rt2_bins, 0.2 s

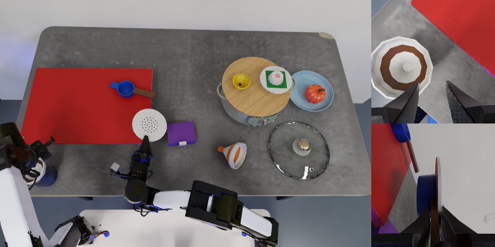R 286 99 163, 99 -14 -1, -3 -27 96, 11. L 216 427 184, 26 23 -94, 67 -74 0, 29. Camera -1 -3 993, 38 -3 -92, -1 -100 3

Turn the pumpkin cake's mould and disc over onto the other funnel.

0 134 117 129 155 124 122 255 128 128 128 128 128 128 173
